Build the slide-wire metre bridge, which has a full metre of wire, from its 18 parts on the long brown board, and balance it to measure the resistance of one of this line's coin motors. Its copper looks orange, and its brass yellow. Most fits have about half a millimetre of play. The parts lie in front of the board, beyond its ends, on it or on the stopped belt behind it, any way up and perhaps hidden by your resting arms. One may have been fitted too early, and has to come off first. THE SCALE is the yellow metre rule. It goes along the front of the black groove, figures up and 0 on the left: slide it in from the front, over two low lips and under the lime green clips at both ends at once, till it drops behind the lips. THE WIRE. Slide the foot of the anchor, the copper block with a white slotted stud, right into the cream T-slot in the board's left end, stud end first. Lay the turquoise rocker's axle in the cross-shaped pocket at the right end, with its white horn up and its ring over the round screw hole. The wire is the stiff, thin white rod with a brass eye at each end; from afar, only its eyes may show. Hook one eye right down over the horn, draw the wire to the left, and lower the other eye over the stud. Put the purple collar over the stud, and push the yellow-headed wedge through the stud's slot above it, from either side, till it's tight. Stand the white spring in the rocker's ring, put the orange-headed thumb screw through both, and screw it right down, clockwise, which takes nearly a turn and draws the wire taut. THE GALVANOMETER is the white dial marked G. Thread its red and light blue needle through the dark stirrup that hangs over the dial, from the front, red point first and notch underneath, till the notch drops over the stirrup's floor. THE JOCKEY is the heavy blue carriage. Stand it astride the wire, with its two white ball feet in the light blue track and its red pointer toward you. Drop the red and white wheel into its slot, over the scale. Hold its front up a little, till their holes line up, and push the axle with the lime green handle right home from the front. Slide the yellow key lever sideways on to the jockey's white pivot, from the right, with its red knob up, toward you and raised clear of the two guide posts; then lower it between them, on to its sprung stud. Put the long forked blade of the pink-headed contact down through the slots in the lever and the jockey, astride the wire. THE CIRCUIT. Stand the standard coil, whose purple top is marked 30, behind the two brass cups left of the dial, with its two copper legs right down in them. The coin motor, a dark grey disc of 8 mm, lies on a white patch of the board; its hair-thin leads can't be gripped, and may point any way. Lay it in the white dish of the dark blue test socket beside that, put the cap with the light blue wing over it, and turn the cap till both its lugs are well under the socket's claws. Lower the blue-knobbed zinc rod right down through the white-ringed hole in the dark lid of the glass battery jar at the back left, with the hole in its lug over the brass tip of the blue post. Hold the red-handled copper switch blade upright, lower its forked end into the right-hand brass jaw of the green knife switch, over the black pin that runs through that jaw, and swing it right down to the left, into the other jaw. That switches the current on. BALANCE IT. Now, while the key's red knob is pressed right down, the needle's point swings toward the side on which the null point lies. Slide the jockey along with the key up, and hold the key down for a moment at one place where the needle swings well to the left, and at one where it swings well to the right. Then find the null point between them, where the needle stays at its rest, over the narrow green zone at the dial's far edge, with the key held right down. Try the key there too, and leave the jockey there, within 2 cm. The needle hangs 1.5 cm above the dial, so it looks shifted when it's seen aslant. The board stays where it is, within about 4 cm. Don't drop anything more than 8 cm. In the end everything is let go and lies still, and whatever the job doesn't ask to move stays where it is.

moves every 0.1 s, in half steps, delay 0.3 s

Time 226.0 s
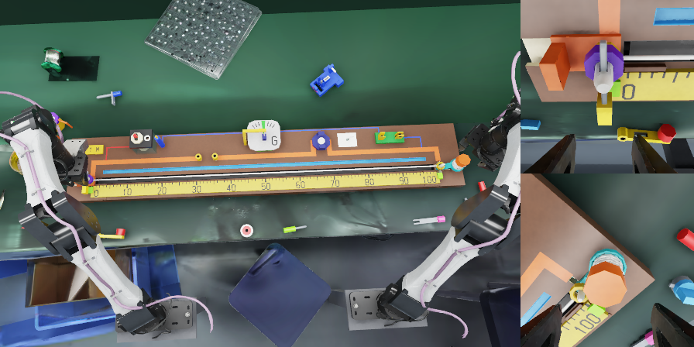C575 R645747330501600502569501428056 L378750310504596472600497504032

L471442482518456527500
L464468483514450527500
L458488488515448529500
L452492495520448531500
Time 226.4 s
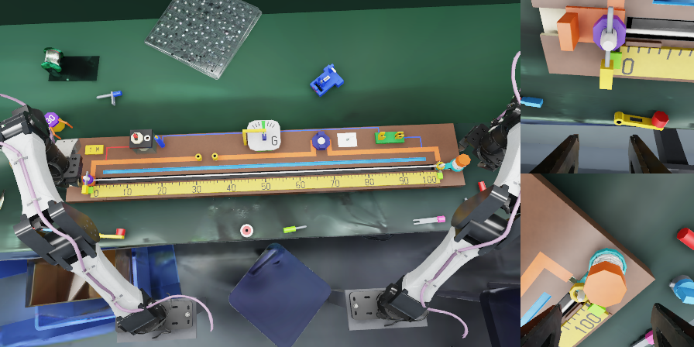C575 R645747330501600502569501428056 L379742307501597476600501510029

L447488503528450536500
L441486515538452542500
L432488525545452548500
L424492537551452552500
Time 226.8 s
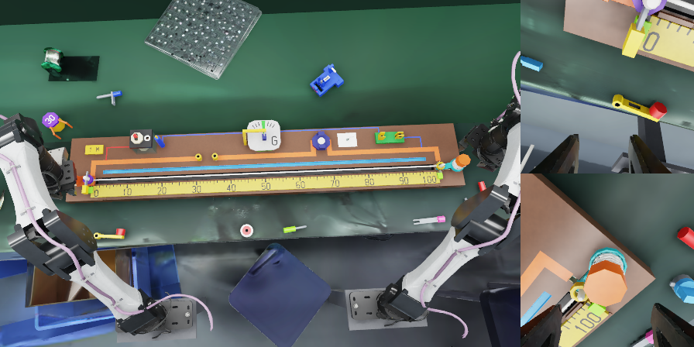C575 R645747330501600501569501428056 L377738299500596473594509534029

L417494545554452555500
L414496548554452555500
L412494549554452555500
L410492548557450556500
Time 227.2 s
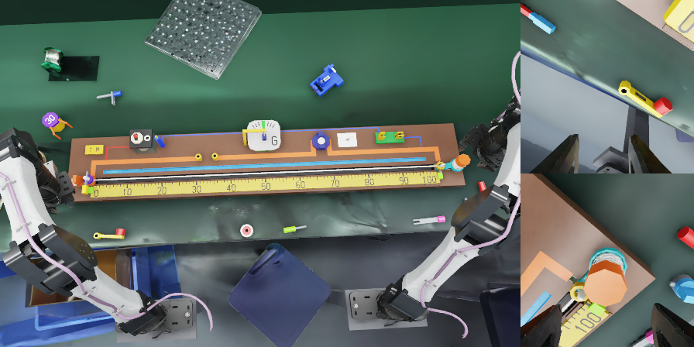C575 R645747330501600501569501428056 L377737291497596474584516551029

L409494546557450556500
L408492544557450556500
L407492547557452556500
L404492546558452558500
